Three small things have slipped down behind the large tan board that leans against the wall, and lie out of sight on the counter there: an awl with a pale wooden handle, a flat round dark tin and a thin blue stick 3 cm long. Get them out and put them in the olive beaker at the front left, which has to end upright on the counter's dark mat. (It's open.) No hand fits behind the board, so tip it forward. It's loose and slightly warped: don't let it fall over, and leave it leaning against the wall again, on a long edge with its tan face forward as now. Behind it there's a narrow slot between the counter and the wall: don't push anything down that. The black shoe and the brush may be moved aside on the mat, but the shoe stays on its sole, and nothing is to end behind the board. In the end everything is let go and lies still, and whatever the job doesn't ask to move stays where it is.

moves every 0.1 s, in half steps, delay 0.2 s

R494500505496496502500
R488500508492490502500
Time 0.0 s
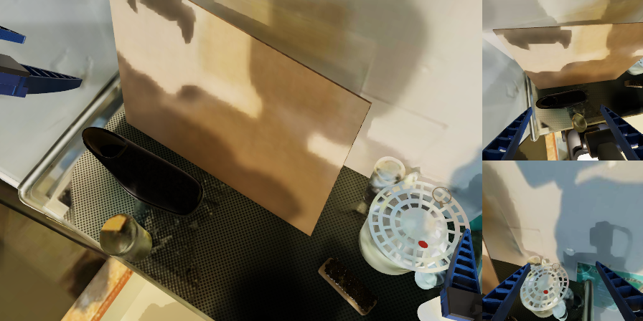C564 R563603271523530593597502475101e508625180 L438574317535584541577499437101e350524282

R478498518488480502492e564472471
R473498525484476504492e584460466
R464504530479468504487
R455502535480460506491
R457496538486456507487e586438510
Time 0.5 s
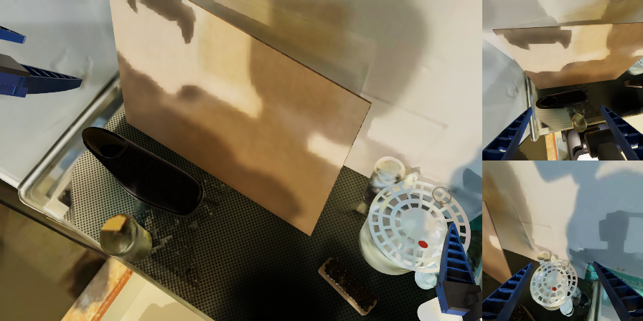C564 R556604275505541591600504493090e521618178 L438574317535584541577499437101e350524282

R458494540488456508491e582432511
R460500536489456510487
R455498539492454511491
R455496539498456514487e543452548
R455494539503456514491e536452547
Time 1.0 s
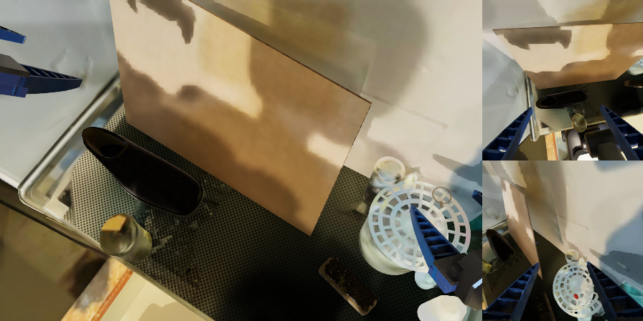C564 R544603285465549580594513533070e538605185 L438574317535584541577499437101e350524282

R460500536506460515487
R455496539507460519491
R458496535510464520490
R466496531510470515494
R479500520506480511494
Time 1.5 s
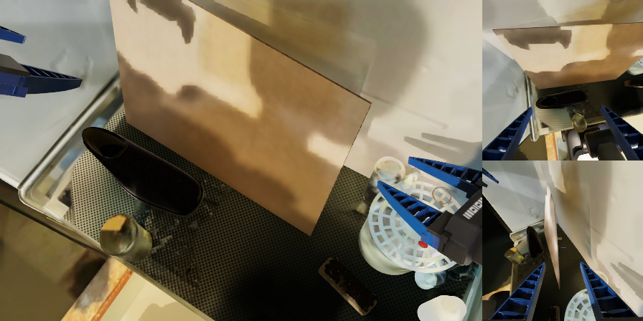C564 R532602294431535563572522566051e544596198 L438574317535584541577499437101e350524282

R485500515504488507500
R493500508502494504500
hold
hold
hold
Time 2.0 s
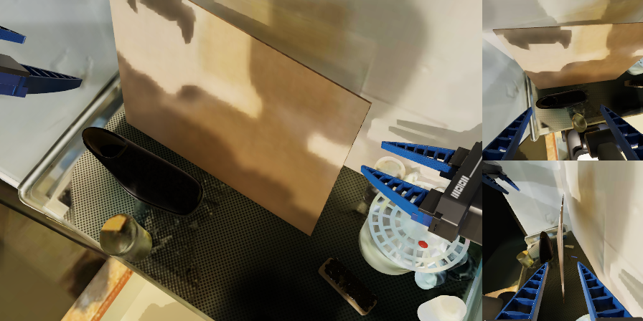C564 R529602297423529557563523574045e546591205 L438574317535584541577499437101e350524282

hold
R485502510
R470502525
R452504538
R443502547e497496513
R447500541e501490511
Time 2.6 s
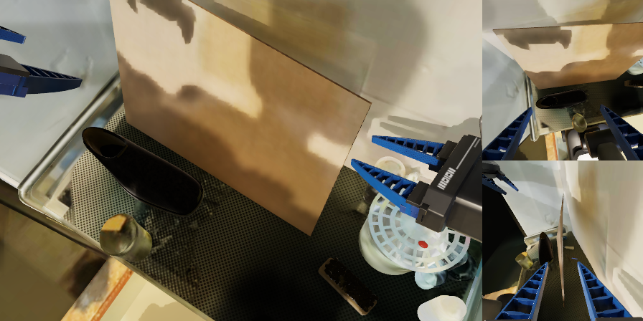C564 R524602301423529557564523574045e545591206 L438574317535584541577499437101e350524282

R459506530
R477502516500500500460
R490500507500500500460
R499500503500500500469
R501500502500500500489
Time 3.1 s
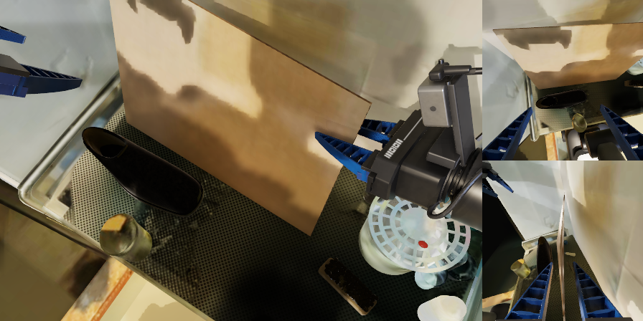C564 R515603308423529557563523574011e544591209 L438574317535584541577499437101e350524282

hold
hold
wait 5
R491498487507500496497
R482494473512500492497
R468492451520500487497
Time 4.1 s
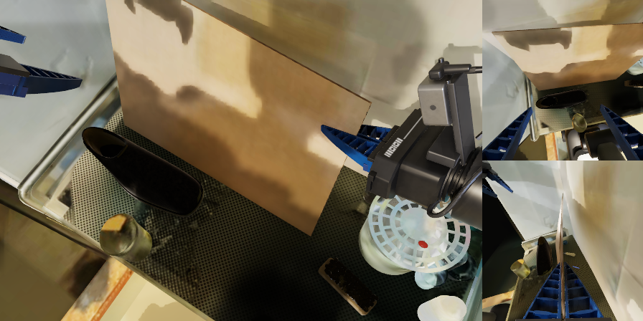C564 R515602307423528557563521574003e544592205 L438574317535584541577499437101e350524282

R459492433528502481497
R453498423532502479497e495532386
R451504419532502479497
R452512421532502479497
R451518422532502479497
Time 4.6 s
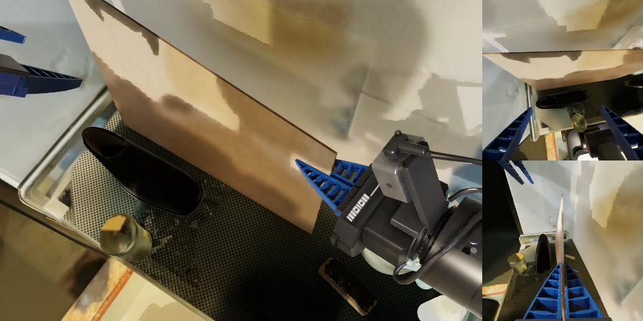C564 R504600292428525565565491576004e542599185 L438574317535584541577499437101e350524282

R452524424530502480497
R452530424531502482497
R456536428531502482497e406542409
R458538432529504483497
R469530449521504489497
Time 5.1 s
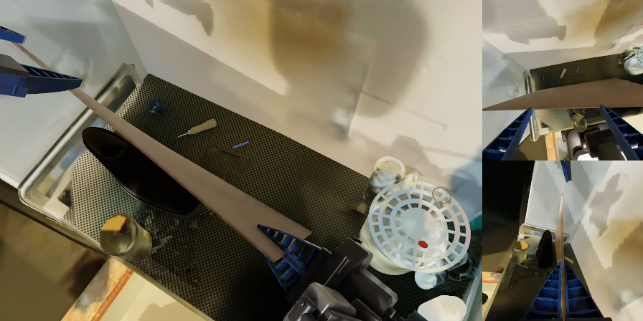C564 R493605275432520571560459569004e531607163 L438574317535584541577499437101e350524282

R479522464515502494497
R492510484506502499497
R498502496
hold
hold
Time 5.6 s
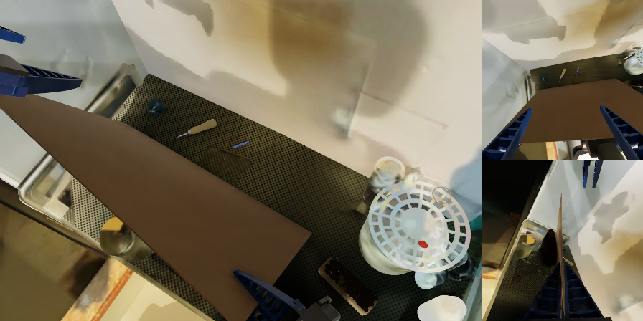C564 R487612265434515574556444561004e515611150 L438574317535584541577499437101e351523282

Le501484484
Le500464462
L498496501e504452446
L497494504e506450443
L497496504e512452444
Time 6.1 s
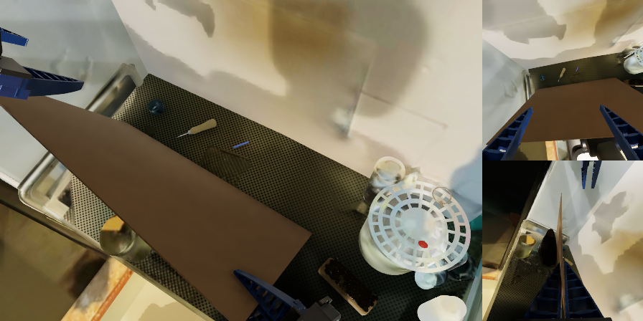C564 R487611265435514574557444561004e514611150 L439575316535584540577498436101e351518276

L497498504e516456444
L496498502e521458444
Le525458444
Le531462446
Le533464447
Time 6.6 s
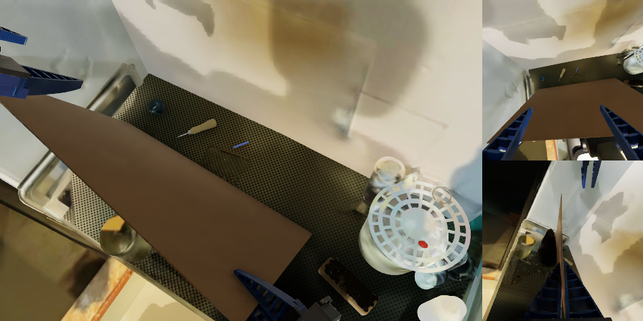C564 R487611265435514574557444561004e514611150 L439574316536584541577498436101e356506262

Le539466448
Le541468449
Le545472452
L497500504e549474452
L497502504e553476455
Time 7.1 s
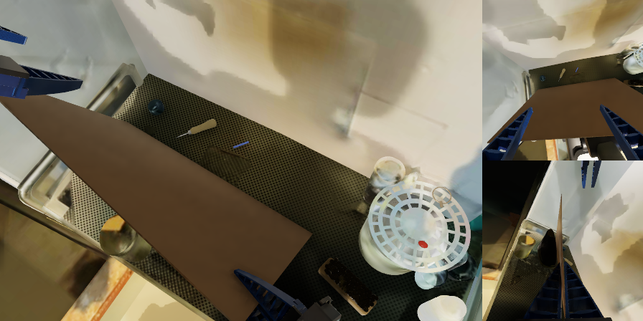C564 R487611265435514574557444561004e514611150 L439574316536584541577499436101e365498249

L496502505e556480455
L496500505
L495500503
hold
hold
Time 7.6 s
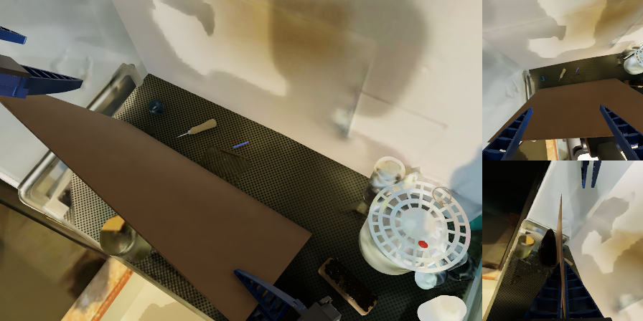C564 R487611265435514574557444561004e514611150 L439574316535584541577499436101e376494242

L498516510
L498530517498496501500
L496560527495492503491
L495580539493492504491
L493602547491490505487e547502591
L495610552491488505492
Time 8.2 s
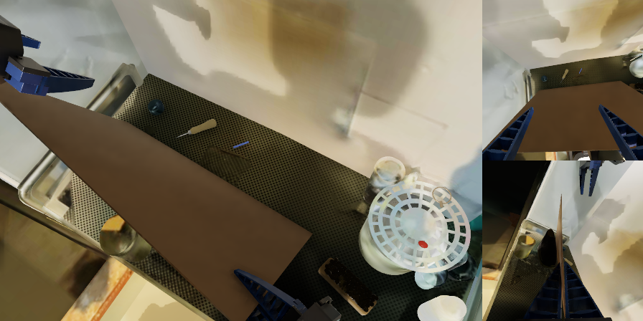C564 R487611265435514574557444561004e514611150 L438584323533585541580498440093e381494250

L495614552491488505488
L494614553492488506492
L492614554492488506488
L494614553492488506492
L494616553491488505488
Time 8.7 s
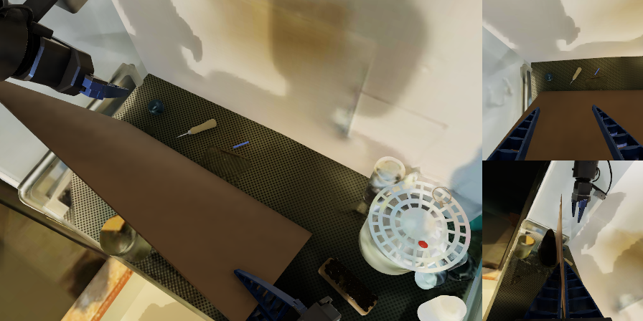C564 R487611265435514574557444561004e514611150 L437612337525588539586498449075e396500274

L495616552493488504492
L494614553494488505488
L494614553494488505492
L495604547493488504489
L495596543495490503493
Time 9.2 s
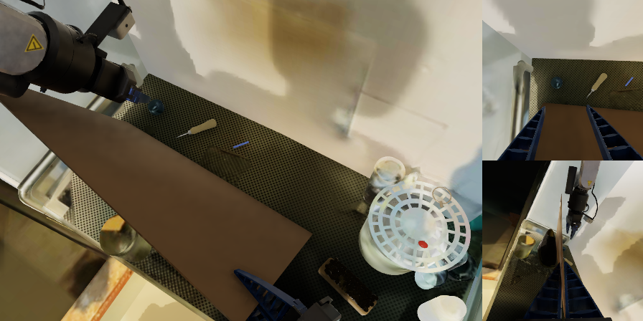C564 R487611265435514574557444561004e514611150 L436637350518591537591499457059e408516293

L498570530497492504494
L496552518497494504500
L500524509
L500510500
hold
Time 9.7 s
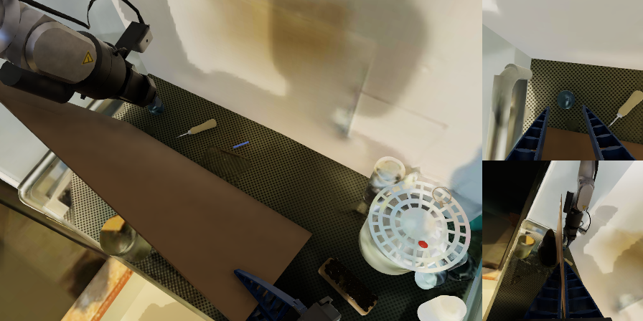C564 R487611265435514574557444561004e514611150 L435655359513593536593501464048e413533303

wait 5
L502510504
L503522505
L501528506
L501526506
L503524505
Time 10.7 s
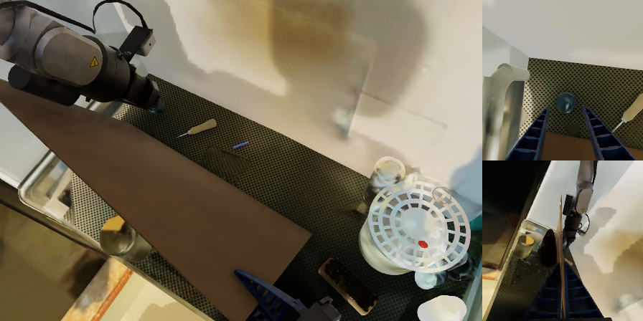C564 R487611265435514574557444561004e514611150 L436658360513593535593500464048e414536304

L503522505
L502514504500500500494
L501504502500500500494
L500500500500500500488
L500500500500500500488
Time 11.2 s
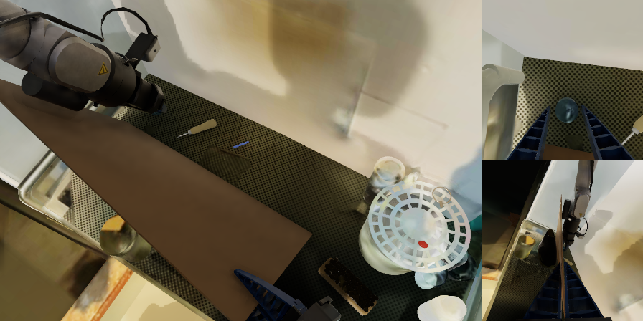C564 R487611265435514574557444561004e514611150 L436663361513593535593500464043e414541306

L500500500500500500488
L500500500500500500488
L500500500500500500488
L500500500500500500488
L500500500500500500494
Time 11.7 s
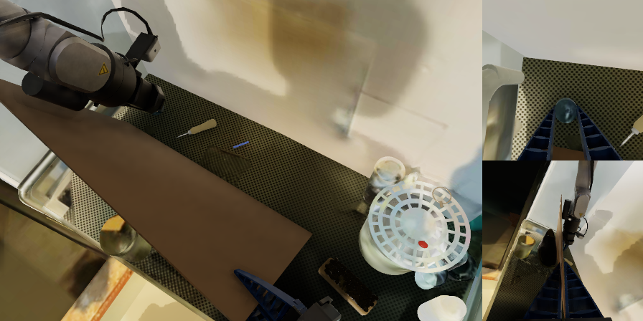C564 R487611265435514574557444561004e514611150 L436663361513593535593500465028e414541306

L500500500500500500494
L500500500500500500494
L500500500500500500504
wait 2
L498482496
L495464491
L495428482
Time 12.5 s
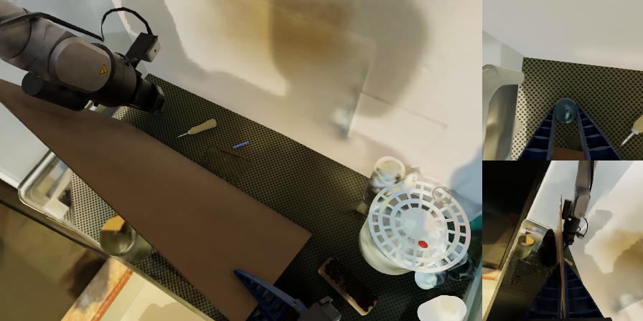C564 R487611265435514574557444561004e514611150 L436662360513593535593500464028e414537304

L495404473500502500500
L504386464498502501500
L508380455497504504500
L515376450
L515376450498504501500
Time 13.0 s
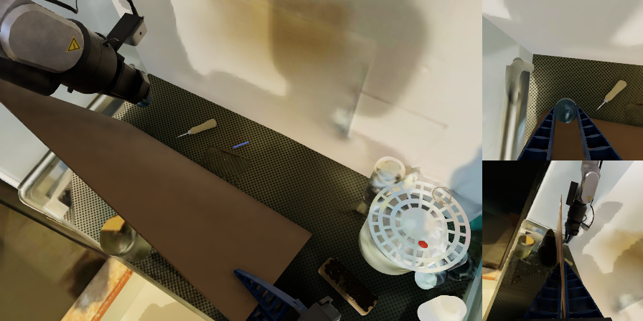C564 R487611265435514574557444561004e514611150 L436640351512594533593501463028e412520295

L515378447499504503500
L516378449499504503500
L515380447e449444427
L514378448498504501500e436454434
L515382438496508502500
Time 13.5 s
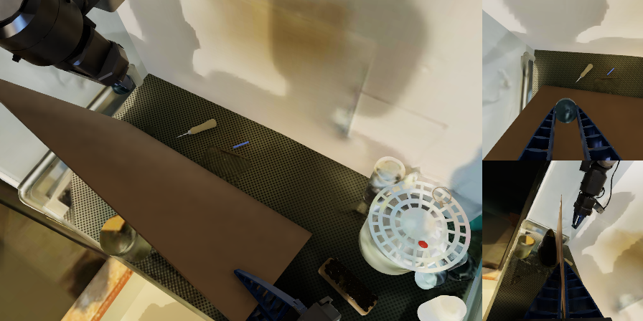C564 R487611265435514574557444561004e514611150 L439609337510595530592503461028e406501275

L515384434498506501500
L506398420496506502500
L501410410496508502500e431486445
L493440412497508504500e429494463
R501498502 L489464418496510502500
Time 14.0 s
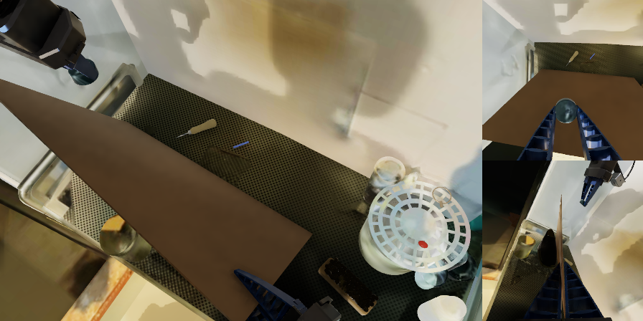C564 R487611265435514574557444561004e515611151 L440583318508597525590504457028e393493259

R511488517491500505497 L484486430495506503500
R521476532483500511497 L485498440496504502500
R537468553476498515497 L483522437494508505500e466506495
R547464568469498518497 L481540429490512507500e468506508
R551468577469498518497 L485572436487516509500
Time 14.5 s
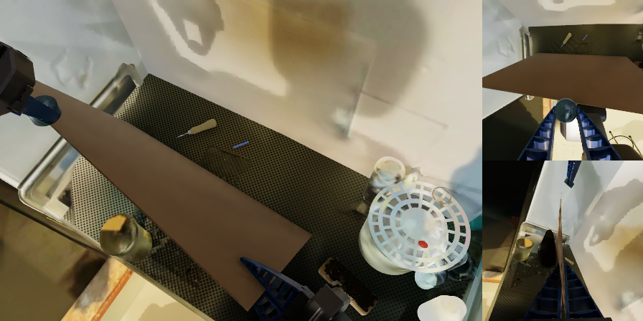C564 R491607271433517573561458567004e524609158 L437581300506598521587505452028e384493253

R551474577468498517497 L489596447485516510500
R537486559475500513497 L491620464483516511500
R526494541483500506497e523486558 L493628479483518511500e567514582
R513498520493498504497 L494632488481516512500e580528598
R504500507 L496632488480516510500
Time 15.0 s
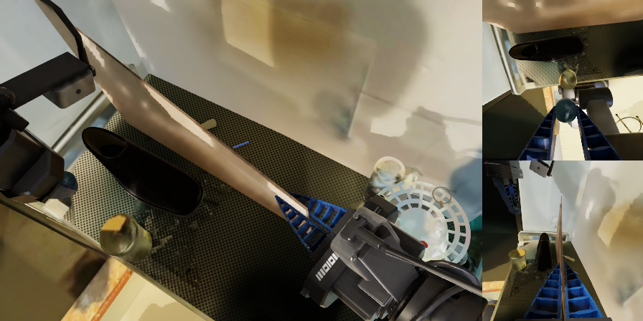C564 R501601286430523568566483573004e540603175 L435602289501600509580505440028e388494260

L495622491482514509500
L496614493484514508500
L497584495488510506500
L497558495491506505500e521548554
L502528499e501528533
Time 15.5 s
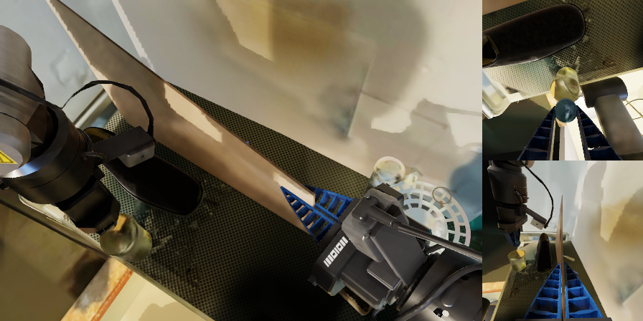C564 R502601288430524567566485574003e540603179 L435634287493600495571501429028e408505282

L500508496
hold
hold
L497514499
L495530498
L491546496
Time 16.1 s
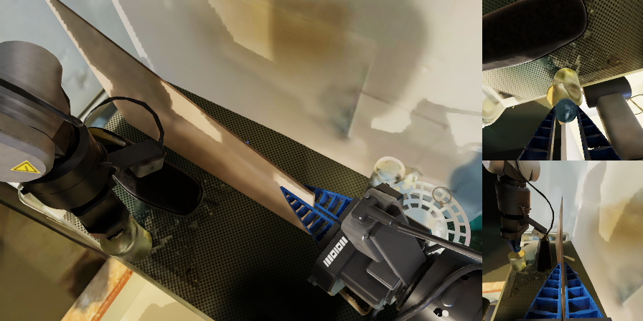C564 R502601288429524567565485574003e540603179 L435639287493600493569500428028e412511288

L491552496e525536526
L491546496e516536528
L497540495
L499522498498502501514
L496508500500500500508
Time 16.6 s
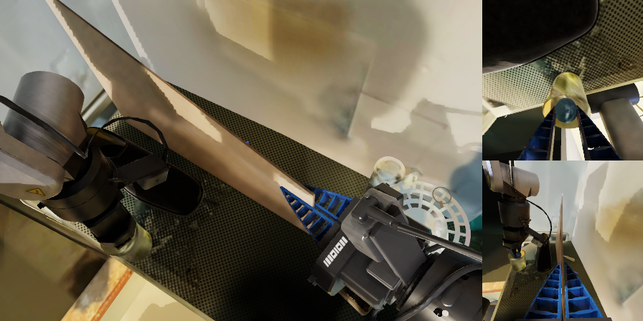C564 R502601288429524567565485574003e540603179 L434649286493600493570500428028e416517291

hold
hold
hold
hold
hold
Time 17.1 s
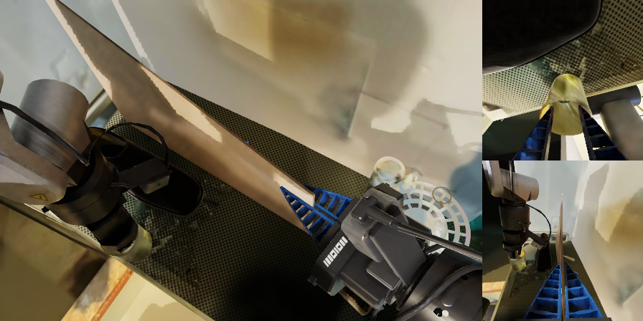C564 R502601288429524567565485574003e540603179 L433651286493600493570500428037e417518292

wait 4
L503480501
L504462503
L510428506
L510402506501502497500e401460492
L514380506504510487495e371452477
L514370502507516478495
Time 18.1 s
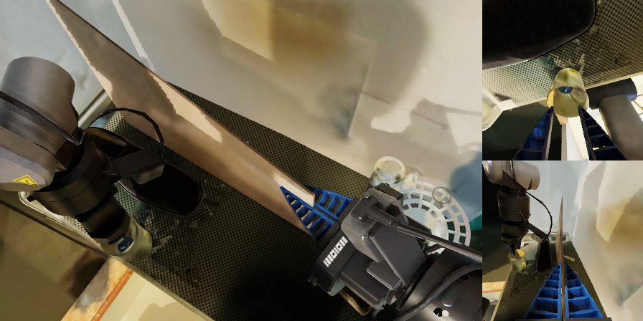C564 R502601288429524567565485574003e540603179 L433638287492599493569501428037e404512289

L511366499509518475493
L511366499509518475495
R494506488504500495497 L513366504511518474492
R484508474510500493497 L515364508513518473495
R468516451519502485497 L525374523513518473493
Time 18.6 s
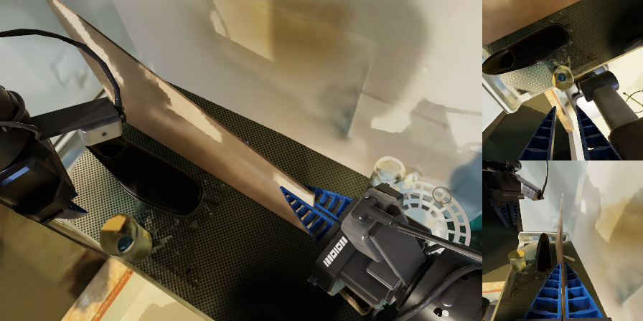C564 R502601287430523567565483574003e538604176 L435604288510599500557494418026e373507281

R456524433528502481497 L535384534514518475500e457514482
R453534423532502479497 L543416548511514478500e492498488
R453538423533502481497 L546444558510512484500
R463536438526502484497 L539474554506508490500
R473530453520502490497 L536492547503504494500
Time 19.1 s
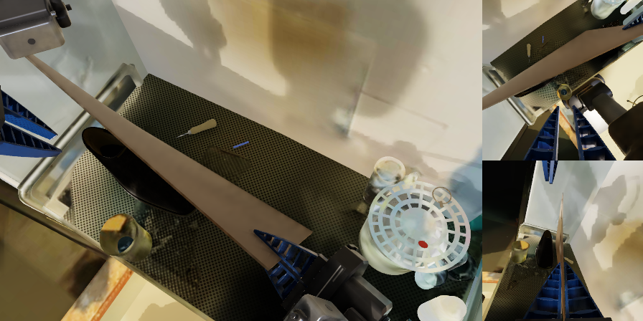C564 R491607271433518572558452566003e526610161 L443580297530595508542494410019e362510277

R486516473511502494497e448512473 L542514555503504494500
R496506488 L551530564503506494500
L555562566503506494500
L556586565505504493500
L546608555503504494500
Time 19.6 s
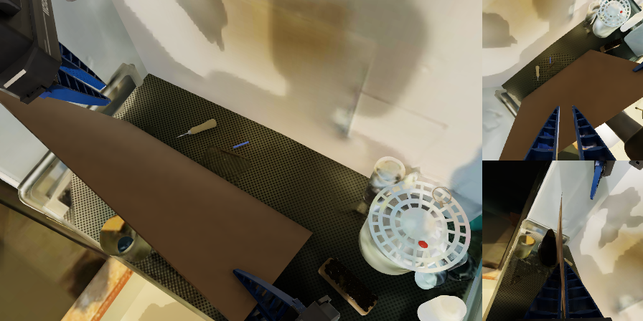C564 R487611265434514574556444561003e513613151 L456584313538592511537496407019e372509282

L541618544503504496500
L534626536501504497500
L533628533501504497500
L531628529501504497500e578544545
L533628528503504496500e579554545
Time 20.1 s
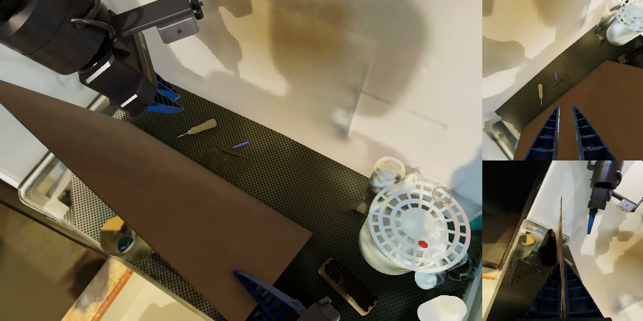C564 R487611265435514574556444561003e512613151 L468613325543589513533497406019e388515294

L527630531
L527630531502502499500
L530618527503504496500
L528610524503504496500
L520582517
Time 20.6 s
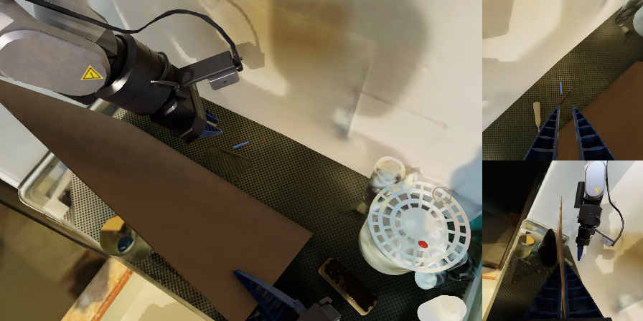C564 R487611265435514574556444561003e512613151 L477644333547587514530500405019e405530304

L514558509
L508528507
L503510501
hold
hold
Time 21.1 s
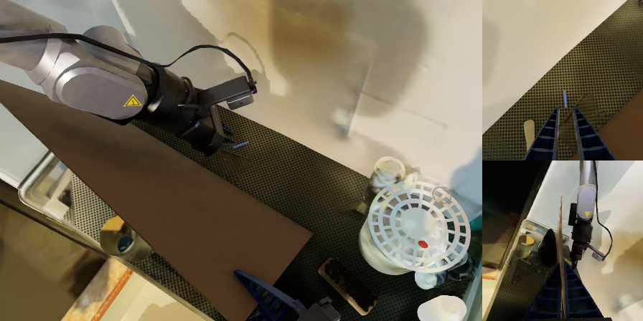C564 R487611265435514574556444561003e512613151 L480656336547587515529500404019e411544308

hold
L506514503
L512530505
L510534502
L507530501
L508524503
L507524501
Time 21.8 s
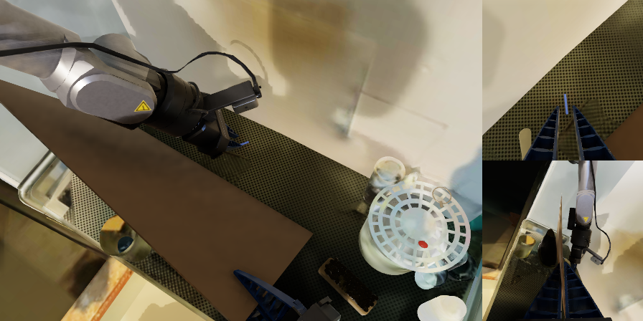C564 R487611265435514574556444561003e512613151 L482662337548587515529500404019e412548308

L504514500500500500494
L500506500500500500494
L496504497500500500490
L496504497500500500492
L495504498498500501494
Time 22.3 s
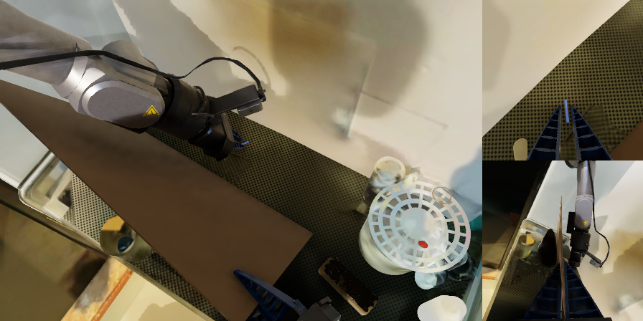C564 R487611265435514574556444561003e512613151 L483664337549586515529500404010e413551309

L496504500499500503495
L496504500
L495504498
L495504498
L495504498
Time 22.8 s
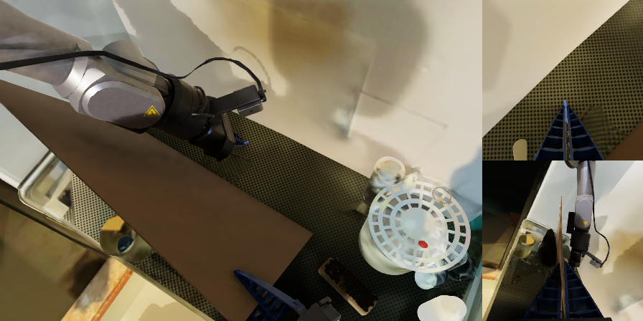C564 R487611265435514574556444561003e512613151 L483664337548586515529500404002e413551309

L495504498498500501504
L495504498
L496504500
L496504500
L496504500
L495504498
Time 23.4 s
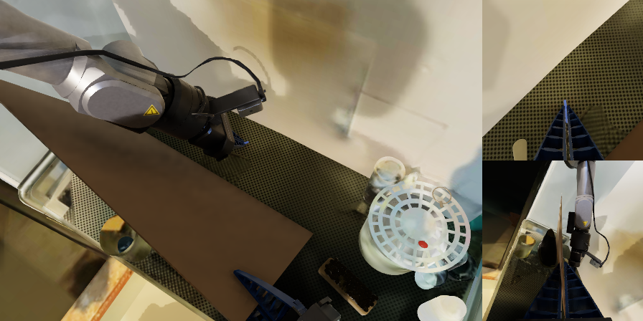C564 R487611265435514574556444561003e512613151 L483664337548586515529500404002e413550309

L495504498
L496504500
L489486497
L482470496
L477432494
L472404490
L469384484501500502500
L467376476500500504500
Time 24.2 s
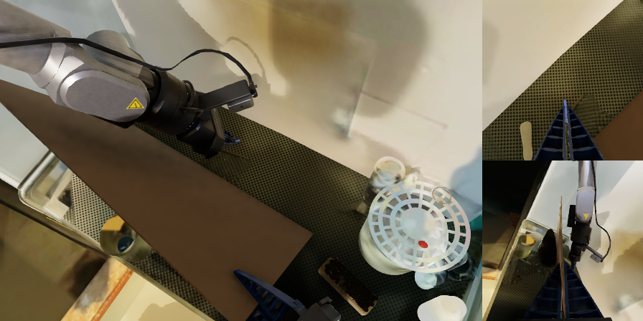C564 R487611265435514574556444561003e512613151 L478653335548587514529499404002e408540306

L470372473502500504500
L470372473502500504500
L469372471500500504500
L471372470
L470372468499500503500
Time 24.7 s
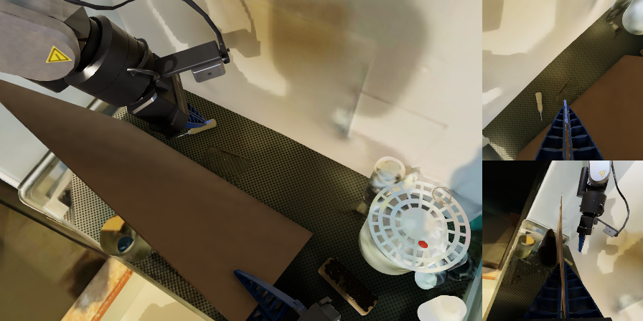C564 R487611265435514574556444561003e512613151 L468623327542590513529500404002e394518297

L470372468500500504500
L469374462502502504500
L465380455499502503500
L456394442498500505500
L450404434500500504500
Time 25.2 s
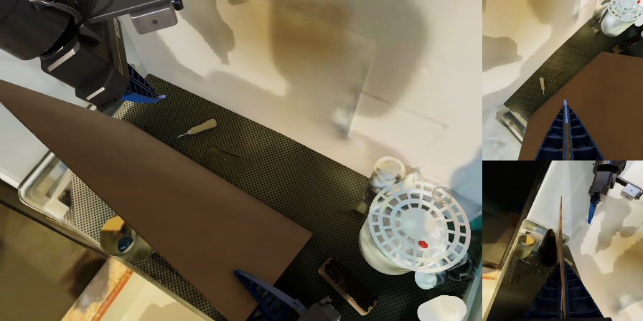C564 R487611265435514574556444561003e512613151 L458593317537592511528500404002e377508285

R501498502 L452436433501502506500
L456462437498502505500
R511488517492500506497 L462486443498502505500
R521476532483500511497 L465498450500502504500
R535466554474498516497 L462522448498502510500
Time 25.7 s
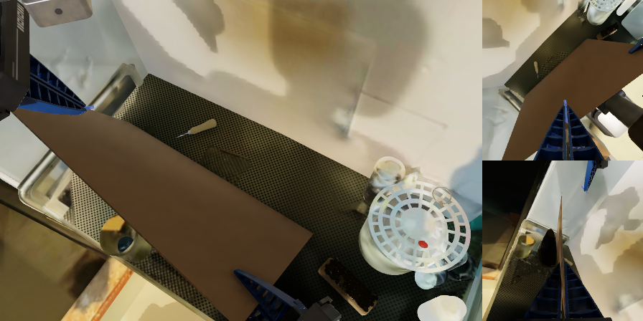C564 R488610266434515574558447562004e517612154 L446579301531595509528500404002e365507276

R545462569469498518497 L460542444496502513500e488496481
R548468576469498518497 L464576451494502519500e516482487
R548474576469498518497 L471602461496502522500
R537486558475498513497 L478622475493502526500
R524492542484498508497 L484628486492502524500
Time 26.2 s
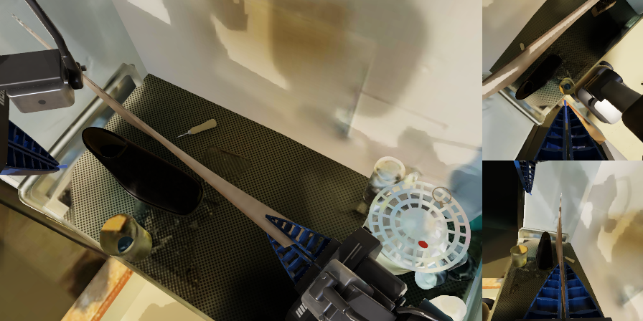C564 R499602283431522569565478572004e534607170 L437594289518598506526501404002e368506274

R510498520493498504497e508496532 L490632494492502524500
R500502504 L490632494492502524500
R497502499 L494622497491502522500
R497502499 L494612497492502520500
R497504499 L496584497496500513500
